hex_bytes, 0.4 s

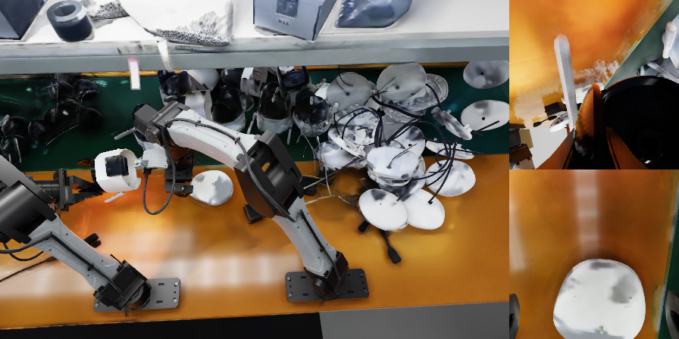R -183 737 412, -8 100 2, -2 -2 100, 98. L -403 728 368, 74 59 34, -17 -32 93, 17. Camera 829, 1 86 51, 100 -1 0

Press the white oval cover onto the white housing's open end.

7DA80787482378B82E0007FE80A8007F77F8809FFF
